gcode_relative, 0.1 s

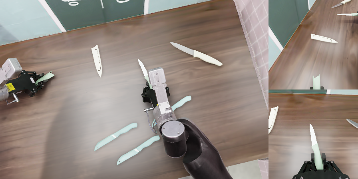R 401 -85 50, 71 1 -70, 2 -100 1, 18. L 509 271 37, 24 -67 -70, -94 -34 0, 17. Camera 260 9 951, 15 -4 -99, -23 -97 0

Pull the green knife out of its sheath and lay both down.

T1 G91 G1 X-0.8 Y-2.7 Z-8.8 A0.0 B-0.1 C-2.7 S0.0
T2 G91 G1 X0.1 Y-0.1 Z-3.9 A0.0 B0.0 C0.0 S0.0
